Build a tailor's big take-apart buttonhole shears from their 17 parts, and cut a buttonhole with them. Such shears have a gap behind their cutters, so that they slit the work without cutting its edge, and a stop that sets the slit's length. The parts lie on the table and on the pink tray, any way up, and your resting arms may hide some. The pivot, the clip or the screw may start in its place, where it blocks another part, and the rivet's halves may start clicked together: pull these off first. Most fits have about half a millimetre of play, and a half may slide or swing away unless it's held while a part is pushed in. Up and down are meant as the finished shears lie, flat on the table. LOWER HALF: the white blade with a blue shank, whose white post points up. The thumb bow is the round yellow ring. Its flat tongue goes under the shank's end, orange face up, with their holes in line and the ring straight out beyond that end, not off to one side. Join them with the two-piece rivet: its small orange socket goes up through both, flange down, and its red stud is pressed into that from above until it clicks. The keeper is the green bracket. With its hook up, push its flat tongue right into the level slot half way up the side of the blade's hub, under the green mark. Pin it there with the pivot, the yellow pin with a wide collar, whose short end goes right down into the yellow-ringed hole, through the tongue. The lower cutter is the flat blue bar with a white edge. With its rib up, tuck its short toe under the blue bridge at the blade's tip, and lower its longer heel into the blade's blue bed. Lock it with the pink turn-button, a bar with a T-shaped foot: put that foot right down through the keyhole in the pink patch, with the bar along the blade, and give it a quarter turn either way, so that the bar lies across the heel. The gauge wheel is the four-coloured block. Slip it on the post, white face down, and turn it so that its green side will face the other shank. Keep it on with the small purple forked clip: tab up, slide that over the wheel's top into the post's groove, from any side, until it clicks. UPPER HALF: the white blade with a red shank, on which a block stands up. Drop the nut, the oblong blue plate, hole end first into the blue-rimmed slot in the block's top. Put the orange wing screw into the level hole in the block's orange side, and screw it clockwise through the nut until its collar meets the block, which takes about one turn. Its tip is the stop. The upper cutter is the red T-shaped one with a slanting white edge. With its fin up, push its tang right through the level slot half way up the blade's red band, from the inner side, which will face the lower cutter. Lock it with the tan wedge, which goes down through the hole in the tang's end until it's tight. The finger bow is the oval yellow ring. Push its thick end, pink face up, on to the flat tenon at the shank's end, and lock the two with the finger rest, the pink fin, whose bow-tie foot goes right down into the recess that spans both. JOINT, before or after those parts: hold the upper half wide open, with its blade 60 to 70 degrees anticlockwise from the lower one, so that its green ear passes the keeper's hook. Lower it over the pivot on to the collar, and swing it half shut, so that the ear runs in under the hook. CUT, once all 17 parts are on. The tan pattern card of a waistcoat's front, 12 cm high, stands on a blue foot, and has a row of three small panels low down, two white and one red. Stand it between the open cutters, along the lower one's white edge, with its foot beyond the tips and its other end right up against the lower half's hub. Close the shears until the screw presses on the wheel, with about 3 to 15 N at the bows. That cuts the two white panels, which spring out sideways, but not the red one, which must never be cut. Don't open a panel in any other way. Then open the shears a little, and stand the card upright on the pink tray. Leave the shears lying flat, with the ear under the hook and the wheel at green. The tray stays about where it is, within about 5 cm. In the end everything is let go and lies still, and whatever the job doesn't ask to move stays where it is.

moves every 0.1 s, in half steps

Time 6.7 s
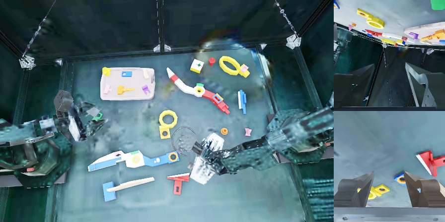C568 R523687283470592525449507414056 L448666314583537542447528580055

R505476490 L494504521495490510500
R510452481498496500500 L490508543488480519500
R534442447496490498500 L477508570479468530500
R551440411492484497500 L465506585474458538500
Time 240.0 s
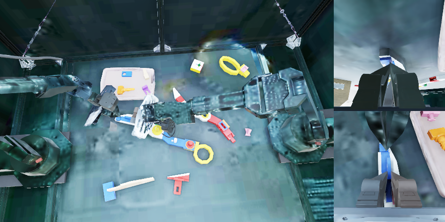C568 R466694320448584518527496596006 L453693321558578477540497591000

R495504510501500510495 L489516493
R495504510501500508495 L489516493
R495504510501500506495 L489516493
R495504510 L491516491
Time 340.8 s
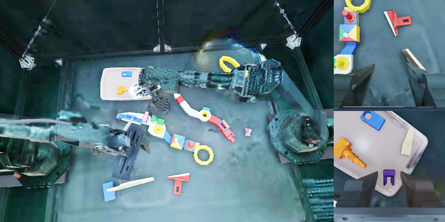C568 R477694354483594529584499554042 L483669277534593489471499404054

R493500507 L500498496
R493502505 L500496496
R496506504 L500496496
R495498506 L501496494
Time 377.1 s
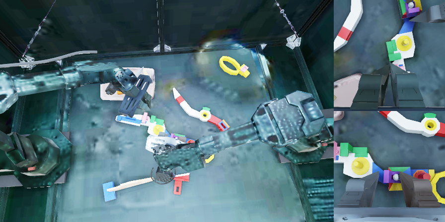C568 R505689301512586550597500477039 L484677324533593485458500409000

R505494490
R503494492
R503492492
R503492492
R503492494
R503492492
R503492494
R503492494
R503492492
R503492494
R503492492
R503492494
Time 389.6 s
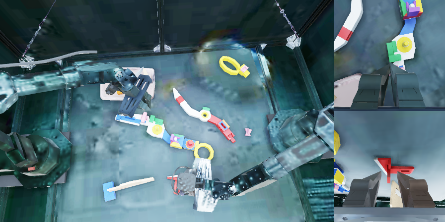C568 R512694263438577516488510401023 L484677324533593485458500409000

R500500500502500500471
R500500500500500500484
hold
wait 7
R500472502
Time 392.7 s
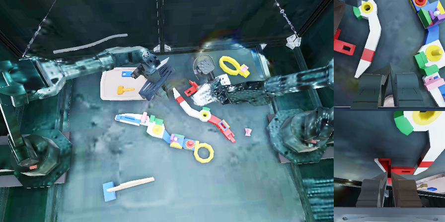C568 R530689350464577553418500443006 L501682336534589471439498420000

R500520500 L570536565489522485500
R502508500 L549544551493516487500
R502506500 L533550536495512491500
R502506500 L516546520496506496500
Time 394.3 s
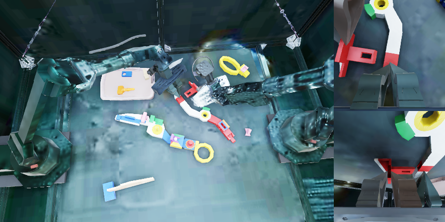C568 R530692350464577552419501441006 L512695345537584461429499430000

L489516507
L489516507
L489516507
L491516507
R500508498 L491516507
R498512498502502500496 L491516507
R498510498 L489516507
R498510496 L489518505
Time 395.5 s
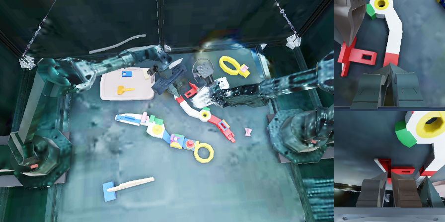C568 R530694350464576554418502443006 L512695345538584461429499430000

R499502494 L489516507
R499502494 L489516507
R499502494 L489516507
R499502494 L489516507
R499502494 L489516507
R499502494 L489516507
R498502496 L489516507
R500502496 L489516507
R500502498 L489516507
L489516507
L489516507
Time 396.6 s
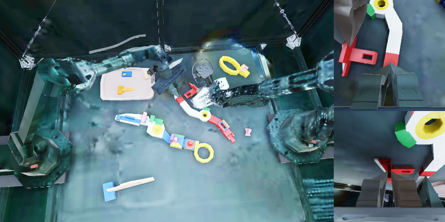C568 R530694350464576554418502442006 L512695345538584461429499430000

L489516507
L489516507
L489516507
R494502495 L489516507
R489500493 L489516507
R487500491 L489516507
R483500488 L489516507
R477500486 L489516507
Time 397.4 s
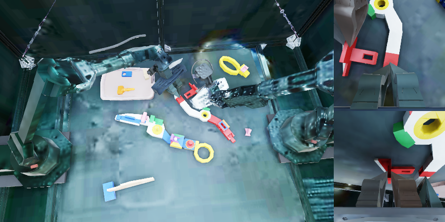C568 R530694350465576554418503443006 L512695345538584461429499430000

R477500486 L489516507
R483500488 L489516507
R489500493 L489516507
R489500493 L489516507
R489500493 L489516507
R489500493 L489516507
R489500493 L489516507
R489500493 L489516507
R489500493 L489516507
R489500493 L489516507
R489500493 L489516507
R489500493 L489516507
R489500493 L489516507
R489500493 L489516507
R489500493 L489516507
R489500493 L489516507
R485502490 L489516507
R483506486 L489516507
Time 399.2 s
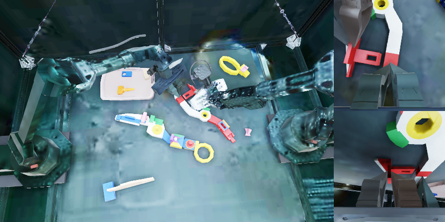C568 R528694349465576555418503443006 L512695345538584461429499430000

R483506486 L489516507
R487504489 L489516507
R489504489 L489516507
R489504489 L489516507
R489506489 L489516507
R489506489 L489516507
R489506489 L489516507
R489504491 L489516507
R489504491 L489516507
R489504491 L489516507
R491504489 L489516507
R491504489 L489516507
R491504489 L489516507
R491506489 L489516507
R491506489 L489516507
R488506485 L489516507
R484506482 L489516507
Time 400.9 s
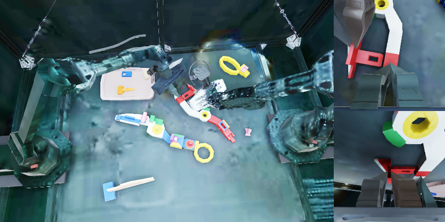C568 R527694349465576555418503443006 L512695345538584461429499430000

R482504480 L489516507
R478504478 L489516507
R478504476 L489516507
R476504477 L489516507
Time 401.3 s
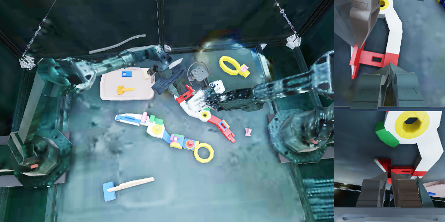C568 R526694348466576556417503444006 L512695345538584461429499430000

R478506478 L489516507
R480504480498496504496 L489516507
R480504480498494504496 L489516507
R480506480498494502496 L489516507
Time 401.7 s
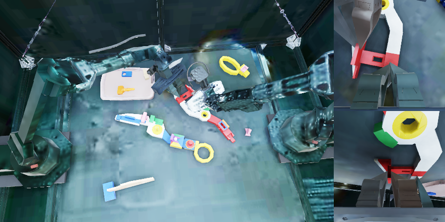C568 R526695348466575556417503445006 L512695345538584461429499429000

R482506478496494502496 L491516505
R482504480496494502496 L491516505
R482504480496494502496 L489518505
R482504480496494502496 L489518505
R482506478496494502496 L491516505
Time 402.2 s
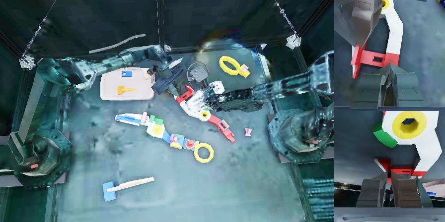C568 R526695348466575556417503445006 L512695345538584461429499429000

R484506480496494502496 L491516505
R482504480498494502496 L489518505
R482506480498494502496 L489518505
R482504480496494502496 L489518505
R482504480496494502496 L491516505
R482504480496494502496 L491516505
R484504480496492504496 L489518505
R486502480496490504496 L489518505
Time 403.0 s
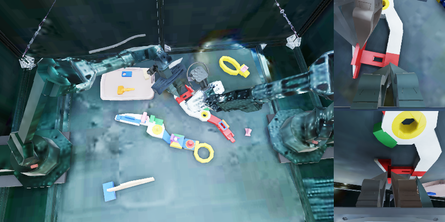C568 R525695348466575556417503445006 L512695345538584461429499429000

R486502478496488504496 L491516505
R486502476494488503496 L489516505
R488502477496490504496 L489518505
R490502479496492502496 L489516505
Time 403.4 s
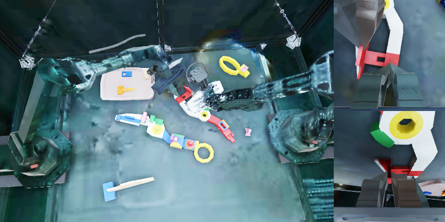C568 R524695347463576554419501442006 L512695345538584461429499429000

R491500485498494502496 L489516505
R492500483498494502496 L491516505
R494500483 L491516505
R495500485 L491516505
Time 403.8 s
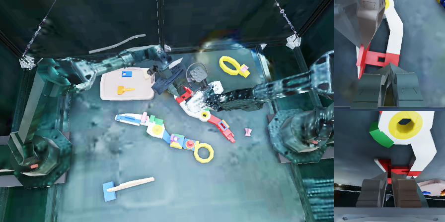C568 R524695346462576553419501441006 L512695345538584461429499429000

R495500485 L489516505
R493500485 L489518505
R493500485 L489516505
R493500485 L489516505
R495500487 L489516505
R495500485 L491516505
R495500487 L491516505
R495500487 L489516505
R495500487 L489516505
R495500487 L489516505
R495500487 L491516505
R495500487 L491516505
R495500487 L489516505
R495500487 L489516505
R488500479 L489516505
R479500472498500500496 L491516505
R471502465 L491516505
R464502460 L489516505
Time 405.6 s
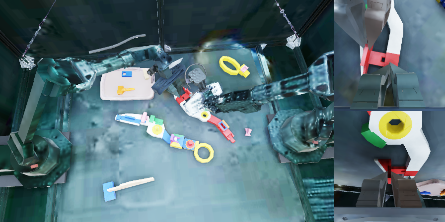C568 R523695345463576554418500443006 L512695345538584461429499429000

R471502467 L489518505
R473502469 L489518505
R475504471 L489518505
R473504471 L489516505
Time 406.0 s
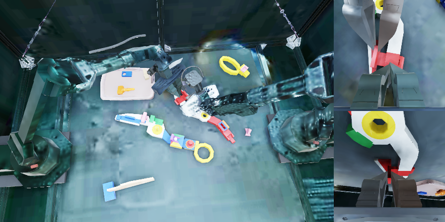C568 R519695343463576554418501443006 L512695345538584461429499429000

R479502474 L489516505
R479502474 L489516505
R479502474 L489516505
R477502471 L489516505
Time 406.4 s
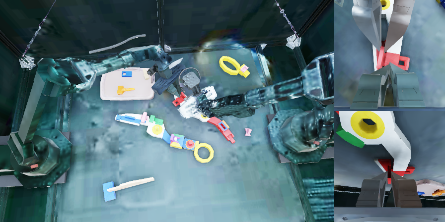C568 R518695341463576554418501443006 L512695345538584461429499429000

R479502474 L489518505
R482502476 L489514507
R484502478 L489516505
R484502478498494502496 L489518505
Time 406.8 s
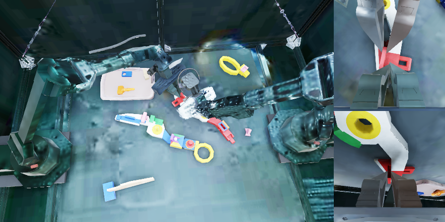C568 R517695341464576554418501443006 L512695345538584461429499429000

R484504478498494502496 L489518505
R484502478498494502496 L489516507
R486502478498494502496 L489518505
R486502478498494502496 L489516505
R484502478498494502496 L489516505
R484502478498494502496 L489516505
R486502478498494502496 L489518505
R484502478498494502496 L489518505
R484502478498494502496 L489516505
R486504478498494500496 L489518505
R484502478498494502496 L487516507
R484502478498494502496 L489518505
R493500487498496500496 L496494502502500502500
R500500498500500500496 L504470498502502498500
R498500496500500500514 L496444504506502501500
R498500496500498500513 L491416509510502503500
R498498498500500500510 L454410541535508510540
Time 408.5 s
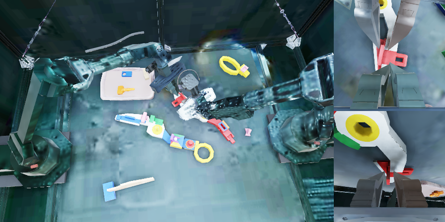C568 R517695340463576554418502442017 L509691346533587464428499431005

R500498502 L419420568557516516540
R500478498 L393440583568522523540
R501458494 L380458590570526525525
R499436486 L376470594568532527512
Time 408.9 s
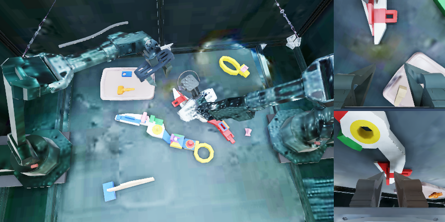C568 R518695338465577553419503442018 L494684357519598491420511442051

R496416481501502506500 L376472596566536527500
R492426443501502508500 L376478596561542528500
R490442402501504510500 L378480594559546530500
R491458376501502508500 L380488590557550530500
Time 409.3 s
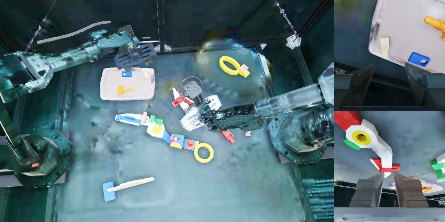C568 R519687328465577553419503442018 L473683372504597524406512469054

R489464370499500506500 L385496587553552530500
R490464400499502506500 L415512566540540524500
R489464427499504506500 L443524546526530517500
R489472467499504506500 L473514523513518509500
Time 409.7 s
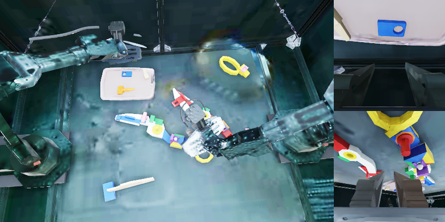C568 R519684307464577553420503440018 L458686383499588547400501495054

R487478493499504506500 L489504511508508505500
R487480505499504506500 L493498505
R485480507499506506500 L496498502
R485482507499504506500
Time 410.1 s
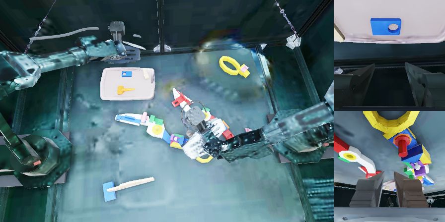C568 R520683306464577553419503441018 L456687385499587549400499499054

R487482507499504506500
R487482507499504506500 L500496502
R487482507499502506500 L500496502
R487482507 L500496502
R485484507501504506500 L500496502
R487484509 L500496502
R487484507
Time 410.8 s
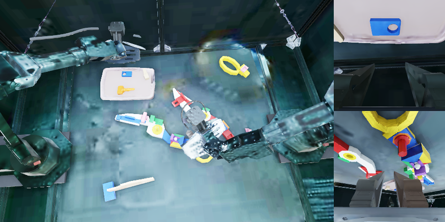C568 R519683306464577553419503442018 L456687385499587550400499499054

R487482507
R487484507
R487484507
R487484507
R487484507
R487484507 L502498480
R487484507 L506500460
R487484507 L509510447
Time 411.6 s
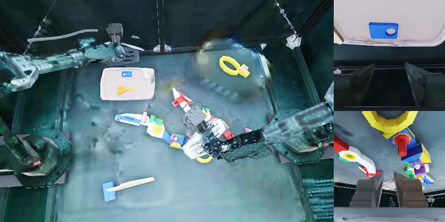C568 R519683306464577553419503442018 L455687382498587550400500497054

R487484507 L514516443
R489486507 L510514457
R491490507 L507518471
R495494506 L504522480
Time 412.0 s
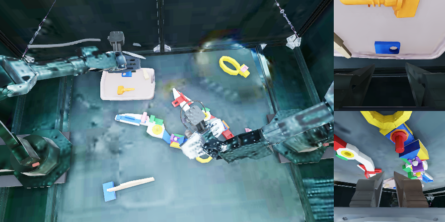C568 R518682306463576553419502442018 L457689375499586550400500497054

R497494506 L506524483
R497496506 L506526483
R497496506 L504524484
R497496506 L503526488496504502500
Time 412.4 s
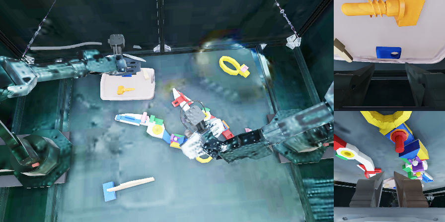C568 R518682306463576553419502442018 L457691374500586551400501498054

R497496506 L501530492496504504500
R497496506 L501534490496504504500
R498494504 L499534490
L499528492
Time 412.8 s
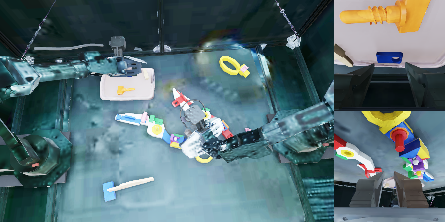C568 R518682306463576554418501442018 L458693374501586551400502499054

L499522494
L499518494
L501518494
L499518492
L501518494
L499518492
L499516492
L501516494
L501516494
L499516492
L499516492
L501516494
L501516494
L499522492
L499526488495502506500
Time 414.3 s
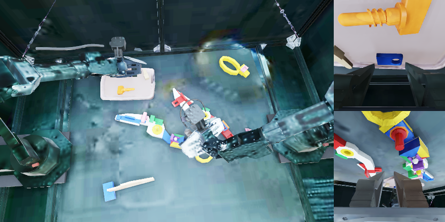C568 R518681306463576554418501442018 L458694373501586550400501499054

L497526488495502506500
L497522490497502506500
L499514494
L500508496498500502500
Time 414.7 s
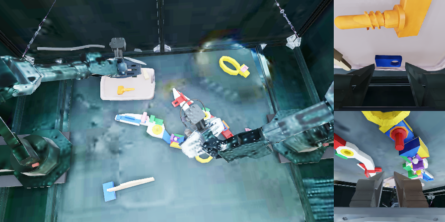C568 R518681306463576554418501442018 L457695373500586551400501499054

L501508494
L501510494
L502510496
L502508496
L501508494
L501508494
L502510496
L502508496
L501508494
L502508496
L502508496
L502508496
L502508496
L503510494498502504500
L503512494
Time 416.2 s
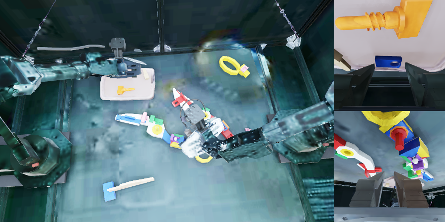C568 R518681306463576554418501442018 L457695373500587550400501498054

L503512494498504504500
L503512494
L502510496
L502508498500502502500
L504508496
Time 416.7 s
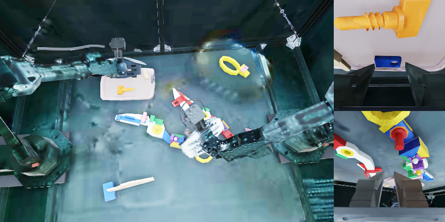C568 R518681306463576554418501442018 L457695373500586550400501499054

L504508496
L502508496
L502508496
L502508496
L502510496
L501510494
L502508496
L502508496
L502508496
L502508496
L501510494
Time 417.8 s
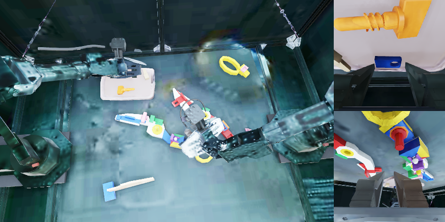C568 R518681306463576554418501442018 L457695373500586550400500499054

L502506496
hold
hold
hold
L500502500500500500474
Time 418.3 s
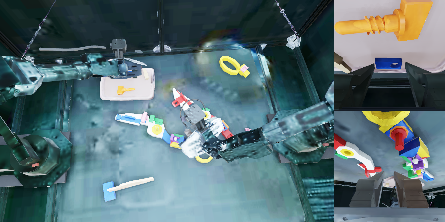C568 R518681306463576554418501442018 L457696373500587550400500499054

L500502500500500500474
L498502500498500500485
L500500500500500500488
L500500500500500500488
L500500500500500500488
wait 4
